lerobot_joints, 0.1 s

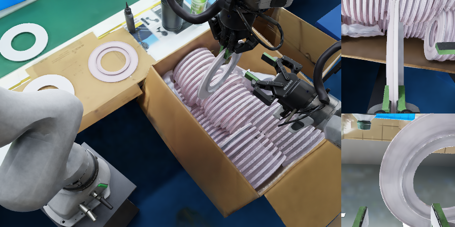R joints -1 21 16 -127 103 105 25, 516 73 258, 8 100 0, -99 8 -13, 71. L joints -64 -19 40 -126 13 111 -23, 452 145 328, 0 0 -100, -8 -100 0, 10. Camera 35 -7 863, 33 26 -91, 62 -78 0
{"right_j1.pos": -1.0, "right_j2.pos": 20.6, "right_j3.pos": 16.4, "right_j4.pos": -126.8, "right_j5.pos": 103.4, "right_j6.pos": 105.4, "right_j7.pos": 25.4, "right_grip.pos": 79, "left_j1.pos": -64.1, "left_j2.pos": -18.5, "left_j3.pos": 40.4, "left_j4.pos": -126.0, "left_j5.pos": 13.1, "left_j6.pos": 111.2, "left_j7.pos": -23.2, "left_grip.pos": 11}

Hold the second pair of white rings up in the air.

{"right_j1.pos": -1.1, "right_j2.pos": 21.5, "right_j3.pos": 16.8, "right_j4.pos": -125.7, "right_j5.pos": 103.4, "right_j6.pos": 105.9, "right_j7.pos": 25.0, "right_grip.pos": 79, "left_j1.pos": -64.1, "left_j2.pos": -18.5, "left_j3.pos": 40.4, "left_j4.pos": -126.0, "left_j5.pos": 13.1, "left_j6.pos": 111.2, "left_j7.pos": -23.2, "left_grip.pos": 0}
